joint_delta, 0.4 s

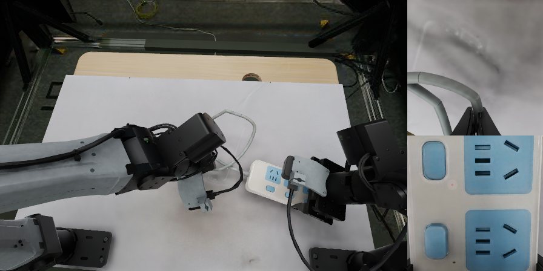R joints 19 62 25 -40 -20 -54, 146 -196 30, 6 39 -92, 97 -24 -4, 70. L joints -57 94 48 -21 -7 108, 206 27 36, 32 -27 -91, -23 91 -35, 6. Camera 53 -5 558, 37 6 -93, 7 -100 -3

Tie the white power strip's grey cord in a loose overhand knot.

R524520504510550533485 L473499451559403505494
